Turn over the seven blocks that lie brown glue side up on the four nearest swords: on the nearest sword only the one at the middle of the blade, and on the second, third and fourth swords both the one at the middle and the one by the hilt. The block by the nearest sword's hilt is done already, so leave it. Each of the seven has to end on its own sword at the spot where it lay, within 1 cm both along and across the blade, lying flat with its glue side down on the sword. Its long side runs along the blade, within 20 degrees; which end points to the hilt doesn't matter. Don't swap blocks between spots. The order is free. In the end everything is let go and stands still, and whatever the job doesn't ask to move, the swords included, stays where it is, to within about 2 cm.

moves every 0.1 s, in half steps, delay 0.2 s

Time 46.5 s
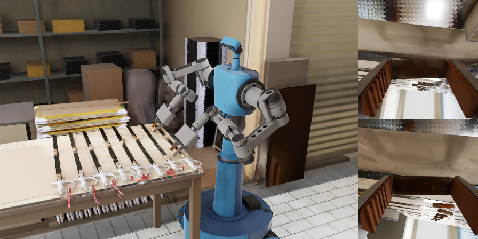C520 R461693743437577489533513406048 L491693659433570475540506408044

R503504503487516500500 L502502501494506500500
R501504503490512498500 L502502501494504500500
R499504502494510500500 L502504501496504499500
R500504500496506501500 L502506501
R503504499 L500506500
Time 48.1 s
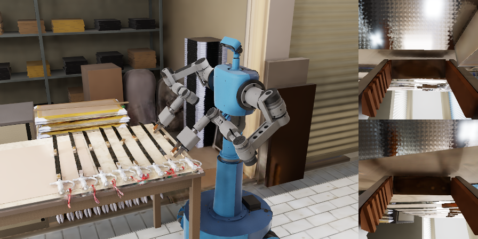C520 R463695744436576488518500402052 L492695659432569475534499406048

hold
hold
hold
R500496500501500496500 L500498500501500498500
R500494500501500492500 L500494500501500496500
R498494499502500482500 L498492499504500489500
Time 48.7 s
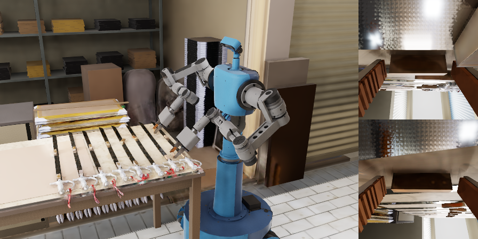C520 R463695744436576488518500402061 L492695659433570475534499406056

R498496499505500474500 L498496499508500479500
R496496501506500470500 L497498501511500474500
R496498501506500466500 L498498499513500471500
R496498499504502465500 L498498499512498468500
R498498499504502465500 L498500499512498468500
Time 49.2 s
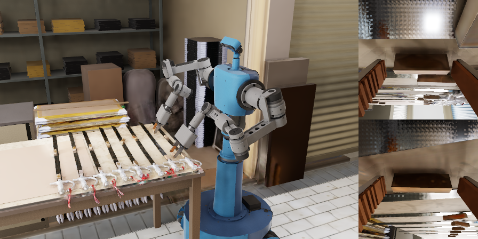C520 R463695744454589492518500402061 L492695660445581480533499406056

R498498499507500464500 L499500502512500468500
R499498497507500464500 L499498502512500466500
R499498497505500463500 L499498502514498467500
R501498498505502463500 L499498502513498469500
R501500498507502464500 L499500504513498469500
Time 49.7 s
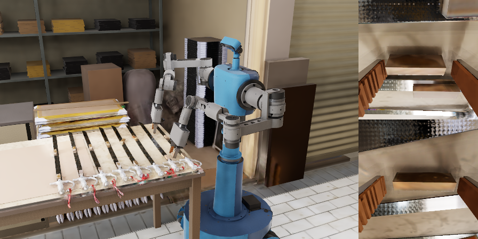C520 R462695744486599497518500402061 L492695659474596489533498406056

R501500498507500464500 L501500504512498466500
R501500496506500466500 L501498504512498468500
R501498496506502466500 L501498504513498469500
R503500497504502472500 L501498504511500474500
R503502497504500478500 L500500506507498481500
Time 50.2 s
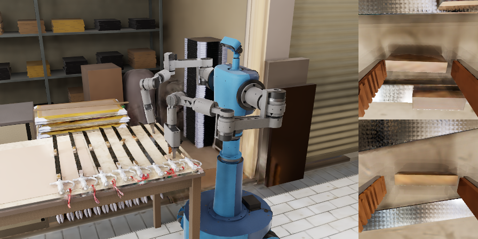C520 R461695744519598503518500402061 L492696659503600500534499406056

R503502497503500486500 L502502507504498489500
R504504495503500492500 L502502507504500495500
R503504499
R503504499 L499502502
hold
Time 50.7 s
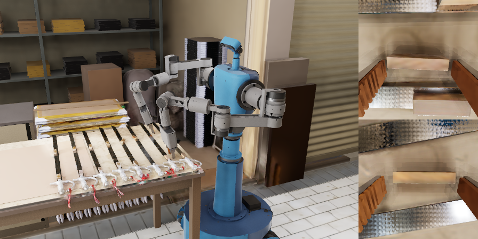C520 R461696744533594506518500402061 L491696659515599505534500406056

hold
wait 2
R500500500500500500495 L500498500500500500495
R500500500500500500495 L500498500500500500495
R500500500500500500492 L499500502500500500492
R500500500500500500492 L500500500500500500492
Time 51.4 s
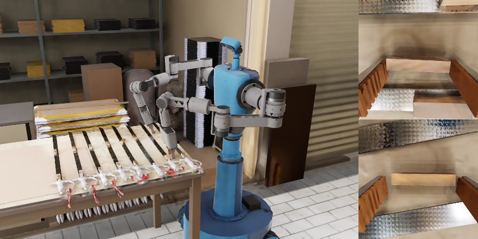C520 R461696744534594506518500402058 L491697659516599505534500406052

R500500500500500500492 L500500500500500500492
R500500500500500500492 L500500500500500500492
R500500500500500500492 L500500500500500500492
R500500500500500500492 L500500500500500500495
R500500500500500500495 L500500500500500500495
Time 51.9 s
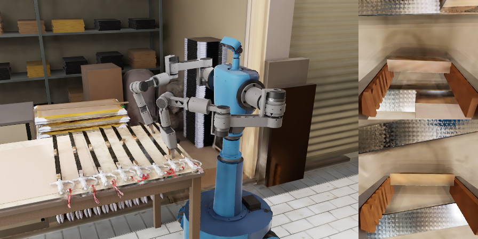C520 R461696744534594506518500402048 L492697659516599505534500406044

R500500500500500500506 L500500500500500500506
R498494499503500503500 L498490499499500502500
R498488499506500506500 L497480497499500504500
R498488499510498512500 L491476495497500509500
R494488498513496516500 L486478493495500513500
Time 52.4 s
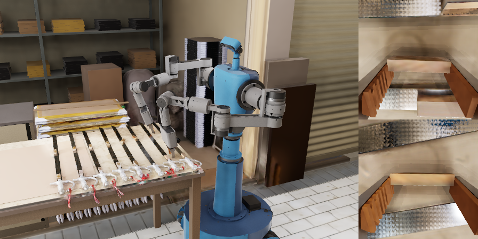C520 R461695744533594507517502402048 L491695660515599505534500406044

R492492497512496519500 L483484488494500517500
R495494496513496524500 L481488487492498521500
R492494499512494526500 L478490484492498523500
R491494497510492525500 L476492483491500524500
R491494497508492526500 L474494484491500524500
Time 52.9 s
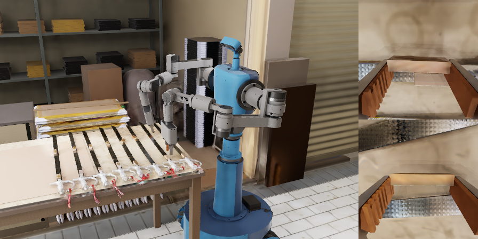C520 R460693743515597519519516403048 L488691657500600500535500406044

R491496495505492527500 L476496485491500524500
R491496497502492529500 L476498485490500526500
R492496497501492528500 L476500485490500526500
R491498497497490526500 L476500485490498526500
R491498497493490525500 L476502485490498526500
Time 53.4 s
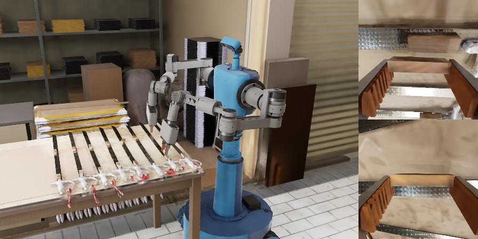C520 R458691742488596525520527406048 L481689654476597491535500406044

R491498497491490524500 L476502485491500524500
R492500497491490524500 L476504485491500524500
R496502499495494515500 L486502491495500515500
R496502499491494512500 L488502491495500513500
R492500497488492515500 L483502489493500519500
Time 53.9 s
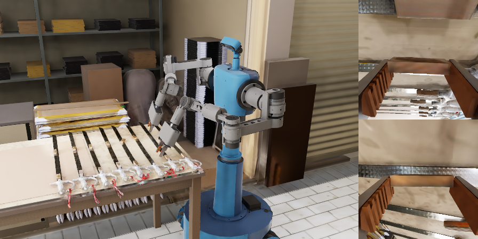C520 R456691740465592516522525406048 L475690650456588483536501407044

R494502500491494512500 L488504491495500515500
R496502499492496510500 L488502491495500513500
R497502497490494511500 L486500491495500515500
R496502499492494510500 L488502493495500513500
R496502501492496510500 L489502494496500511500
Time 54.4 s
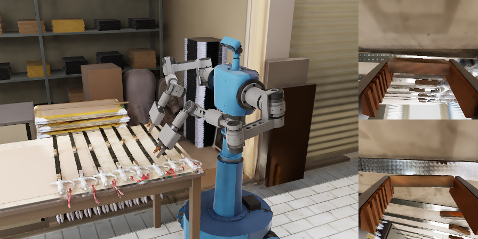C520 R454691740454589506525520405048 L471690648443580479536501407044

R496502499490496509500 L489502494496500511500
R498504499492496505500 L491502495497498509500
R498504499492496505500 L493502495497498509500
R496502499491496507500 L493500495497500509500
R498502499496498505500 L495500496
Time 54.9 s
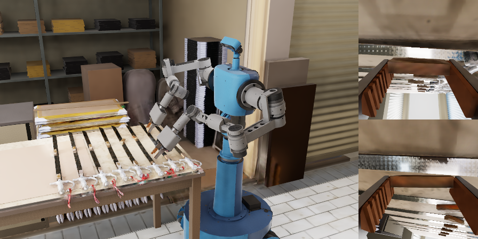C520 R454692739447585497528514405048 L468690646436572476537501407044

R498502499495498502500 L495502496499500504500
R499502497492496505500 L494500498498500506500
R497502501492496505500 L495500496498500506500
R498504499492496505500 L495500496498500506500
R496502499492496505500 L497502497
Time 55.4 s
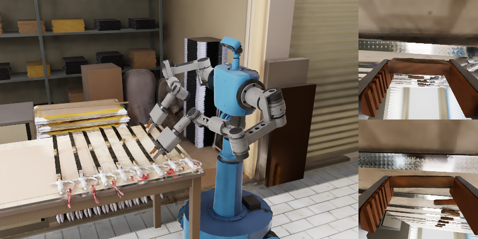C520 R453692738443582490531509405048 L467690645431568474536502407044

R498504499492496505500 L496502499499500504500
R497504501492496505500 L496500499498500506500
R498504499492496504500 L496500499498500506500
R498504499493498502500 L496500499
R498502499495498502500 L496502499499500504500
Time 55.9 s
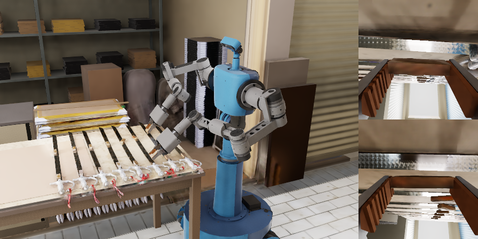C520 R453693738440578481534503406048 L465690645428565473536502407044

R500504500 L497502497
R500504500 L499504497
R500504500
L500504500499500502500
R500504500 L500504500
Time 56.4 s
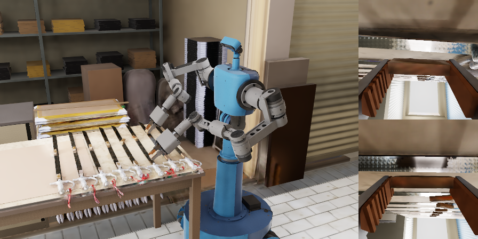C520 R452694738439576478535501406048 L465691644427563473536502407044

R500504500 L500504500
R500504500 L498504499
R500504500 L500506500
hold
hold
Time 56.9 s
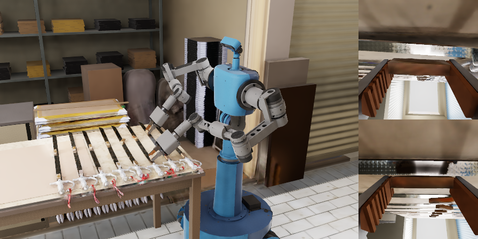C520 R453694738439576478536501407048 L465692644427562473536502407044

hold
hold
R500500500498500499514 L500500500500500500514
R500500500498500499511 L498500499500500500511
hold
hold
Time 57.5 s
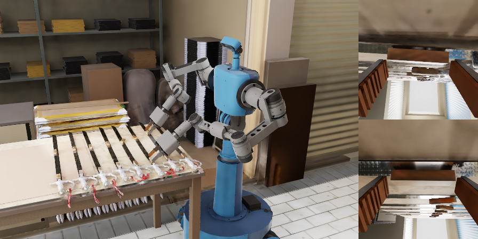C520 R452695738439576477535500407059 L465692644427562473536502407054

hold
hold
R500492500 L500490500504498499500
R499486497 L498480499507498498500
R496486494500496500500 L495480496514494497500
R494488494503496499500 L493486495520488497500
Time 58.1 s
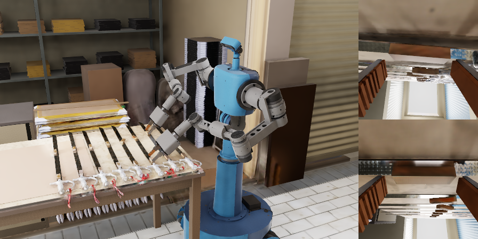C520 R452694738440576477535500406060 L465691644427563474537504407055

R490490492503496499500 L489490494525486494500
R490494488501492496500 L489492494530484494500
R488498487501492496500 L490492492532480495500
R486498486501492496500 L489494494531480492500
R487498484501492496500 L488494493530480494500
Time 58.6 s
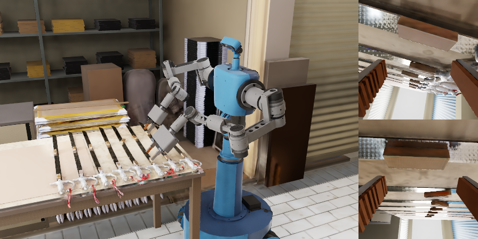C520 R450692735443578475541501409060 L463688643434573481550524417055

R487498484501492496500 L487494495532480495500
R487498484501492496500 L489496496532480495500
R487498484501492496500 L489494494531480496500
R487498484501492496500 L489496494531478496500
R486498486501492496500 L489498494532478495500
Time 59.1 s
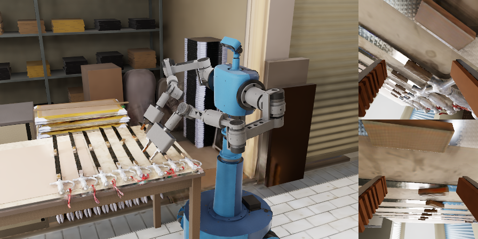C520 R447692732447580473547501412060 L460687642441580491565541436055

R487498484501492498500 L489498494529478496500
R487498484501492498500 L489498494529476496500
R488498485503492497500 L491500495529478496500
R488498485503492497500 L489500494531478496500
R488498485501492496500 L489500494531476496500
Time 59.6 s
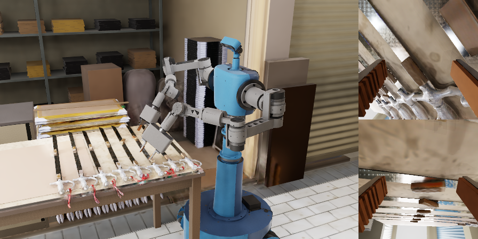C520 R443691728452582470554501416060 L457687641445584504578553468055

R488498487501492496500 L489500494529476496500
R488500487501492496500 L489500494529476498500
R490500488501494496500 L489500494529476498500
R491498490501496498500 L491502495529476498500
R493498491501496498500 L491502497530476498500
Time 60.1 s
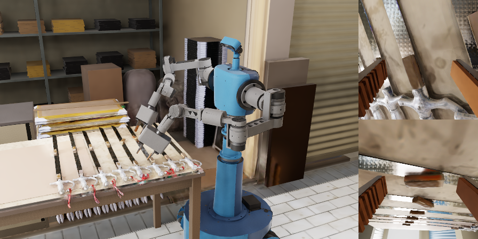C520 R439691724457584468560501420060 L454687639446583515584555502055

R495500492501496498500 L489502494529478498500
R496500492501496498500 L489500494529476496500
R496500494 L489500494530476498500
R495498496500496500500 L489500494529476498500
R497498497 L491502495529476498500
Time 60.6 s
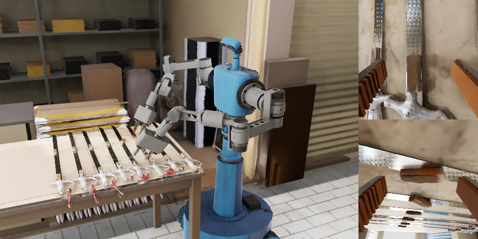C520 R438691723459585468562501422060 L452687638443579524581549532055

R497500497 L491502495530476498500
R497500497501498498500 L492502493529478498500
R497500497 L491500495526478499500
R497500497 L491500497523480500500
R499500497 L492500497522484499500
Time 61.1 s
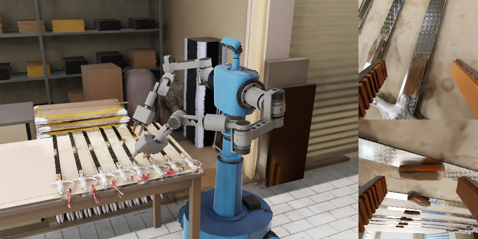C520 R437691722460586467564500423060 L449687637439572532572534561055

R499500497500498500500 L495502496518486498500
R499500497 L495500496515488499500
R497498497501498498500 L495500496515488501500
R497498497 L495500496513488500500
R499500497 L497500497513490500500
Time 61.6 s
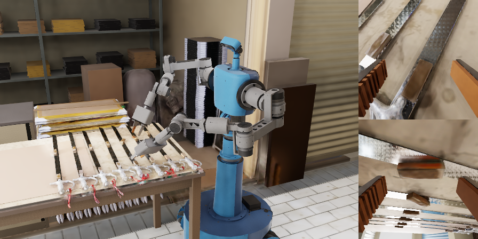C520 R436691721461586467565500424060 L447687636434567535562522575055

R499500497 L496500499513490500500
R499500497500498500500 L496502499513490498500
R499500497 L496502499513490498500
R499502497 L497500497513490500500
L497500497510492502500
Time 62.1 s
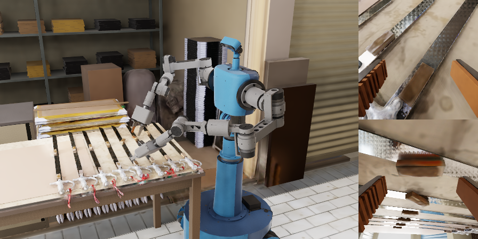C520 R436691721462586467566500425060 L446688636431563537555511583055

R499502497 L496502499506496500500
R498504499 L498504499504498499500
R500504500 L499504497
R500504500 L500504500
L500504500
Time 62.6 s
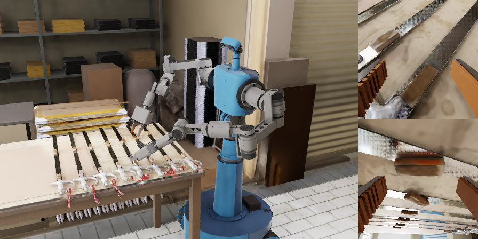C520 R436691720462586466566500425060 L446688635429560537550505586055

R500504500 L500506500
hold
hold
hold
hold
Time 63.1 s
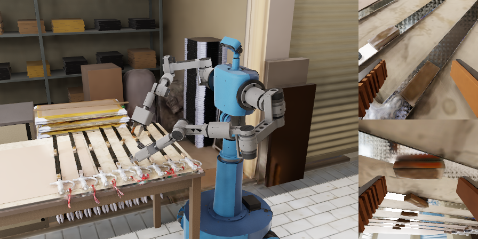C520 R436692720462586466566500425060 L446689635429560537550505587055

R500502500 L500500500500500500495
R500504500 L500504500500500500495
R498504499 L500506500500500500493
R498504499 L500504500500502500494
R499504502500502500500 L501504503
R499504502 L501504503
hold
